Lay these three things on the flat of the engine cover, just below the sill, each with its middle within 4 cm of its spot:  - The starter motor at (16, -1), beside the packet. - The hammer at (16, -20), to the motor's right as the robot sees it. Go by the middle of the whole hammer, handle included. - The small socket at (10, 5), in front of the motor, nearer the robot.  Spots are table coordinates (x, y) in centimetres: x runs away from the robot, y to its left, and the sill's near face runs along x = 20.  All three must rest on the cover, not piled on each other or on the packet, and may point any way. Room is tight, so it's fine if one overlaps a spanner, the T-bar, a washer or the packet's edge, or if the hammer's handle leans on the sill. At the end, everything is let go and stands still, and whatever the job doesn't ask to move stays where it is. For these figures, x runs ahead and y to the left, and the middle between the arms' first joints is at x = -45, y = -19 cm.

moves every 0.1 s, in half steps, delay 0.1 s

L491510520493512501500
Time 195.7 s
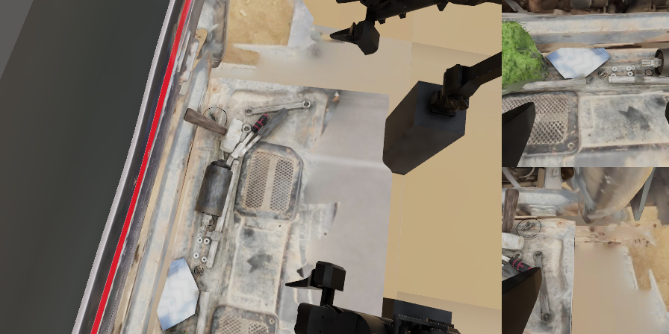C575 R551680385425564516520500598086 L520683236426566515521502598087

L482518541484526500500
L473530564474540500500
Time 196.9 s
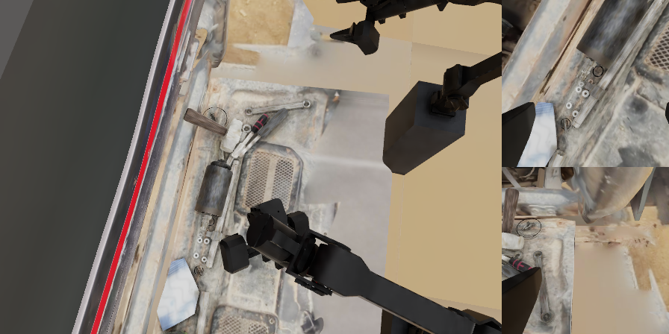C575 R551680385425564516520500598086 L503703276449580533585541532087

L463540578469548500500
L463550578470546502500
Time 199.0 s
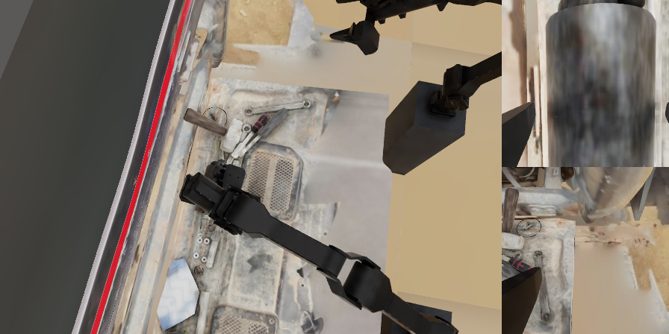C575 R551680385425564515520500598086 L483740304473586543590539480087

L498506501
L498502501500500500464
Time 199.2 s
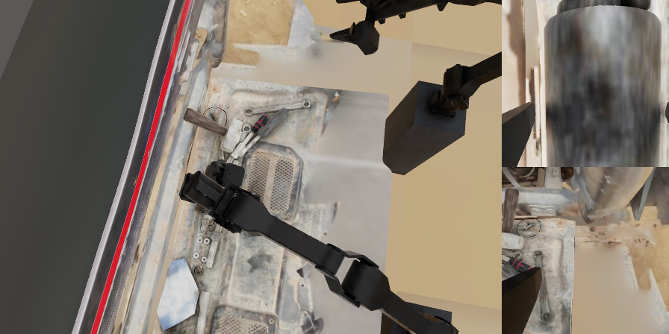C575 R551680385425564515520500598086 L483741304473586543590539480087

L499504498500500500464
L500504500500500500479
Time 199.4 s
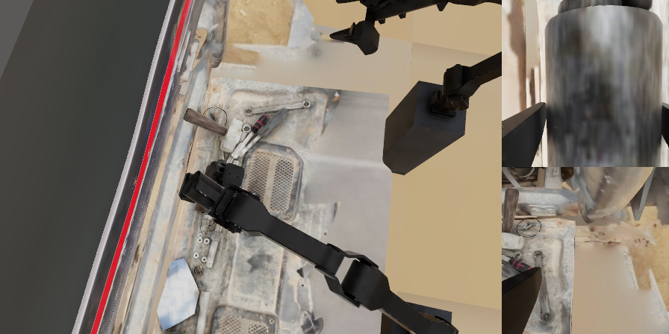C575 R551680385425564515520500598086 L483741304472586543590539480069

L503504500500500500486
L503504500502500499486
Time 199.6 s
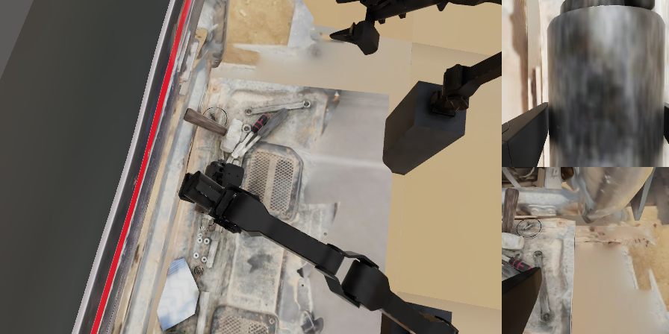C575 R551680385425564515520500598086 L482741304472586543590540480066

L501504502500500500486
L497486487
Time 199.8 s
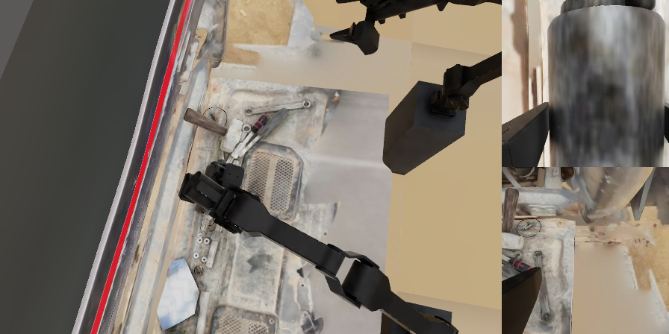C575 R551680385425564515520500598086 L482741304472585543590540480066

L496472477501500502490
L500452466
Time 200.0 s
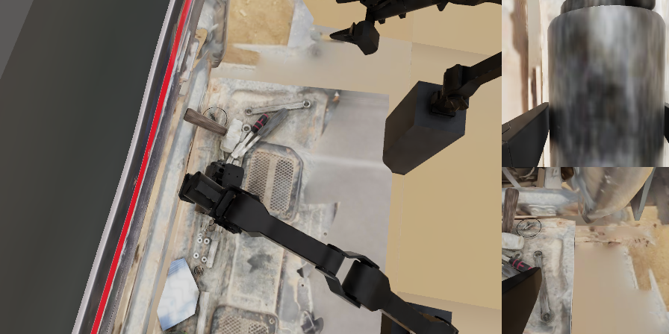C575 R551680385425564515520500598086 L483741303472586543590539480066

L501436457504498505490
L503428466505500506490
